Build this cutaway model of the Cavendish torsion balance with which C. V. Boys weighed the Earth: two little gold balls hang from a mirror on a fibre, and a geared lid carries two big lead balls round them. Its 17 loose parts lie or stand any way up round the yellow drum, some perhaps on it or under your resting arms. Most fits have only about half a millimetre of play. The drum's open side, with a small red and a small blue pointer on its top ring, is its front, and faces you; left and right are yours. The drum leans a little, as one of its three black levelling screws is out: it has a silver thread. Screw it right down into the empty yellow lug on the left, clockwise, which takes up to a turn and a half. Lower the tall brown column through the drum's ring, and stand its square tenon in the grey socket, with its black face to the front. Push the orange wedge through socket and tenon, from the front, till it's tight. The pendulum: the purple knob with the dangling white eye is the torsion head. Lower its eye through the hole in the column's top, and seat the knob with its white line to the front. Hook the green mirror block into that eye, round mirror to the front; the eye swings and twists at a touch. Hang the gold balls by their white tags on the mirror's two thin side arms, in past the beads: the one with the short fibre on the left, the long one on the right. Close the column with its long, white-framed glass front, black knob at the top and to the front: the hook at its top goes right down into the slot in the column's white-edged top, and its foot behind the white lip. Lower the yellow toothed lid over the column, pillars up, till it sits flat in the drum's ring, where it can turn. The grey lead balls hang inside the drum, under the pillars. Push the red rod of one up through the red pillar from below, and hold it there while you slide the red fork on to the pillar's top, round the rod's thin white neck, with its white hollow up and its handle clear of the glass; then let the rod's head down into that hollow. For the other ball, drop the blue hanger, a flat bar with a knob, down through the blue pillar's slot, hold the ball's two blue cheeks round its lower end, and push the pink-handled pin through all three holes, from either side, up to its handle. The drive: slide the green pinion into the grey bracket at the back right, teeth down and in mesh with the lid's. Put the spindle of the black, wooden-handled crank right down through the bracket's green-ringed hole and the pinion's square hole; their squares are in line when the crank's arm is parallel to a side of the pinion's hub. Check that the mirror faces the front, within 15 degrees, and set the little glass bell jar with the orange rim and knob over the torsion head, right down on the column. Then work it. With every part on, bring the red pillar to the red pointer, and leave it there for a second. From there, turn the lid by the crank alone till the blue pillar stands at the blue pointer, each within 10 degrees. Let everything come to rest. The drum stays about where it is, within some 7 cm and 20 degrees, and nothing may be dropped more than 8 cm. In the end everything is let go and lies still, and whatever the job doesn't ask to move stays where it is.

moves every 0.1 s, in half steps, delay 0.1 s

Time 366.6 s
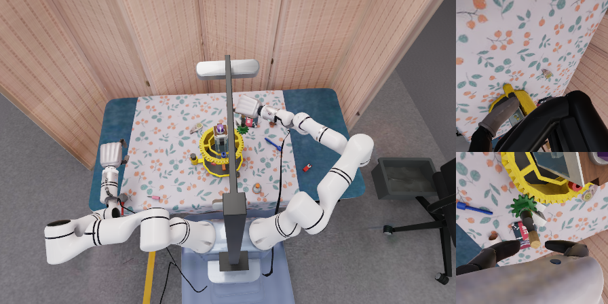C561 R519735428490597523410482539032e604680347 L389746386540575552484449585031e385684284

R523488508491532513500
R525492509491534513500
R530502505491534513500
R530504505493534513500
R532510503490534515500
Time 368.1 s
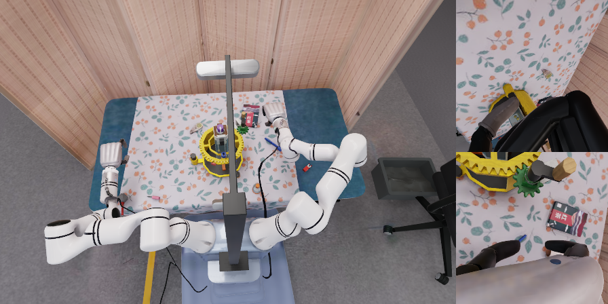C561 R546750428468592520492476597032e602687350 L389746386540575552484449585032e385684284

R541560488494532516500
R529538495495522510500
R529540495495520508500e492528503
R535548494497526512500
R531546491497522508500
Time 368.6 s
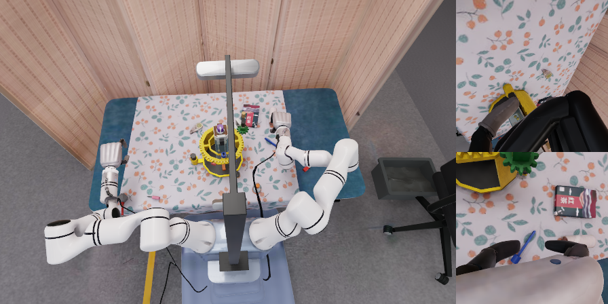C561 R554763426462589525517481597032e601698351 L389746386540575552484449585032e385684284

R529546491497522508500
R533554491497526512500
R531550489495522510500
R529550491497520510500
R533558491497524512500
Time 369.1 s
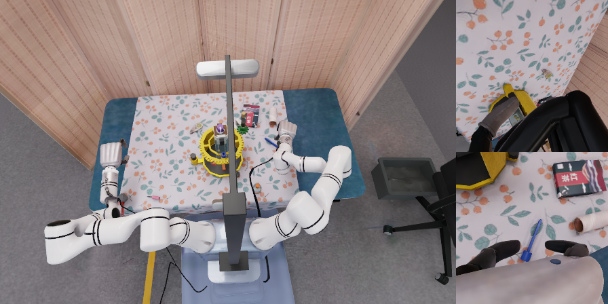C561 R561774424459586531538485592033e599709349 L389746386540575552484449585032e385684284

R533556487495524510500
R530554487497522510500
R530558487499524510500
R530560487497522510500
R517536492497512506500
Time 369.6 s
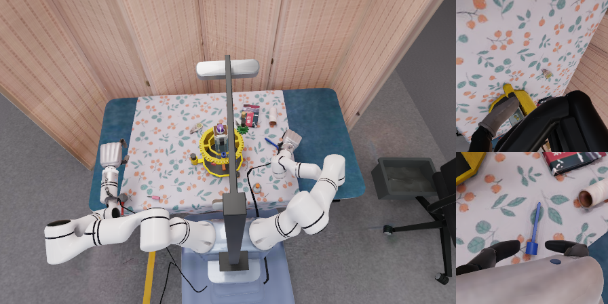C561 R568789421458583537557493582033e597719346 L389746386540575552484449585032e385684284

R515528493498510504500
R515530493499512506500
R515530493499510506500
R511524495500508504500
R508520497500506504500
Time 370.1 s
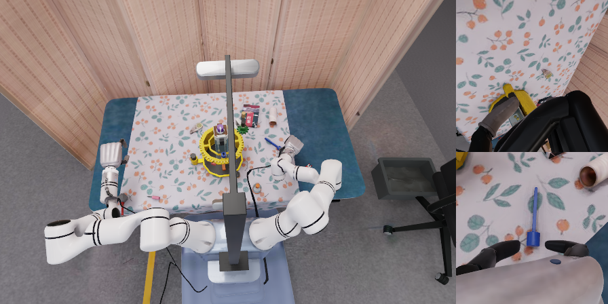C561 R572796419457581540564496577033e596724344 L389746386540575552484449585032e385684284

R506516497500506502500
R508514499500506502500
R508514499
R508514499500506502500
R506512497500506502500
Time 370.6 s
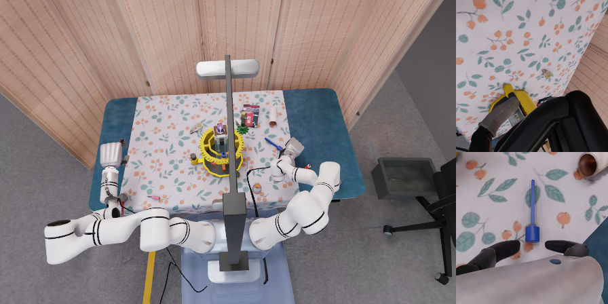C561 R573800419458580542568497574033e595726343 L389746386540575552484449585032e385684284

R504506498
R504502500
hold
hold
hold
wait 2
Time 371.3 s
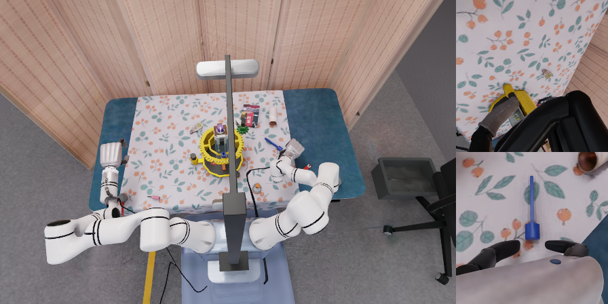C561 R573801418458580542569498573033e593727343 L389746386540575552484449585032e385684284

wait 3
R495510506
R491520511
R487522513
R487516509
R489512507
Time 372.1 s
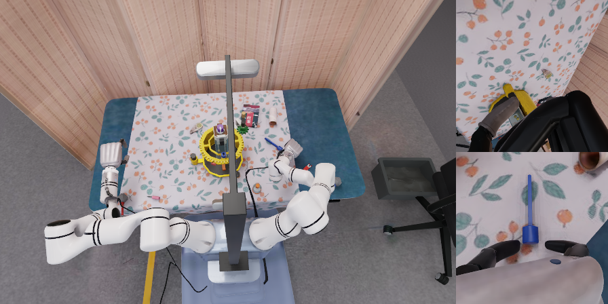C561 R572804420458580543569498572033e591729343 L389746386540575552484449585032e385684284

R494508503
R496508504
R493510505
R491512507
R491510505
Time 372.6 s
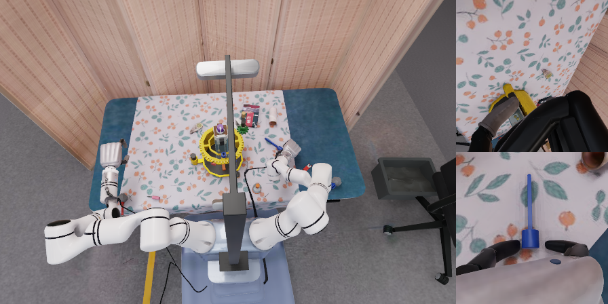C561 R571807422458580543569498572033e588730344 L389746386540575552484449585032e385684284

R496504504
R496502502
hold
hold
hold
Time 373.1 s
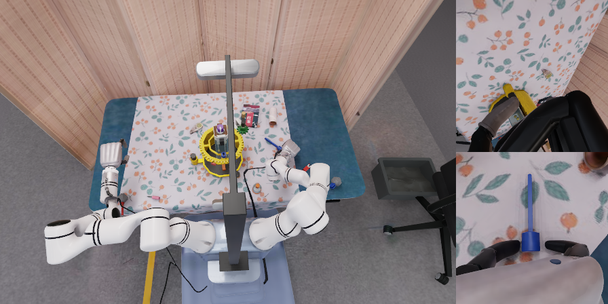C561 R570808422458580542569498573033e587730344 L389746386540575552484449585032e385684284

hold
hold
R500500500500498500464
R500500500500498500464
R502498500500500500483
R500500498500500500483
R500500498500500500483
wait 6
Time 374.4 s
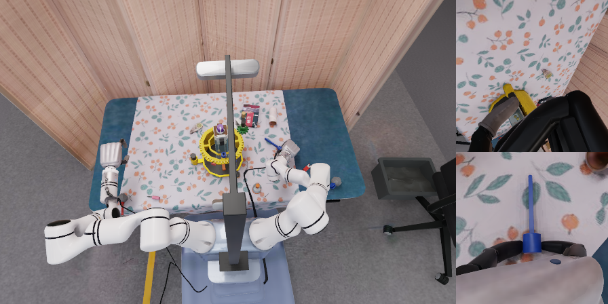C561 R570808422457580542568498573022e588729344 L389746386540575552484449585032e385684284

R502474500500500500506
R500450500
R492424497505494492500
R479412490509486487500
R467410487514478481500
R465412484516474478500
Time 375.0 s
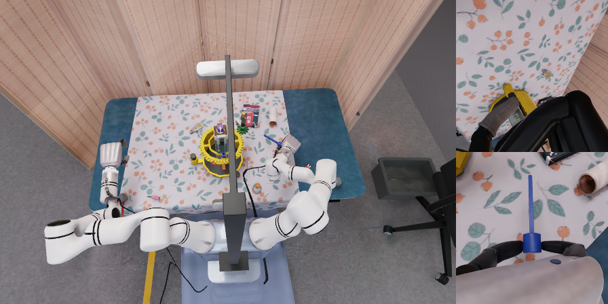C561 R566789420461581543561488579022e592724346 L389746386540575552484449585032e385684284

R466416482517474476500
R468418483517474476500
R467424485517474476500
R469426487515474475500
R469430487515476475500
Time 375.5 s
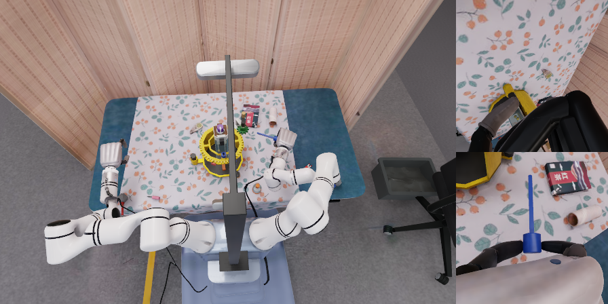C561 R558769415468583546535465587022e593717350 L389746386540575552484449585032e385684284

R471432487517476476500
R471438487515474473500
R473440489515474473500
R475444491515474475500e508478505
R475448491515476475500e514480499
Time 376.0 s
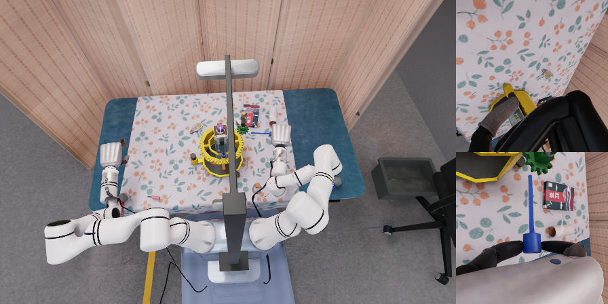C561 R550752412477582552504448585022e592710354 L389746386540575552484449585032e385684284

R475452491515476475500
R475454491515474473500
R486472497508484485500
R496494500500496496500e508496497
Re507506495
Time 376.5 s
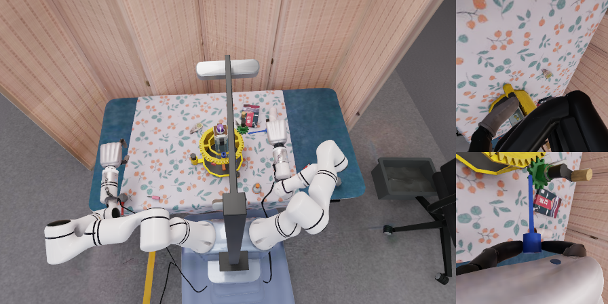C561 R547744411482581556483442579022e594704354 L389746386540575552484449585032e385684284

hold
hold
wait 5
R486484497507490489500
R477468494514480477500
R473468493515474475500
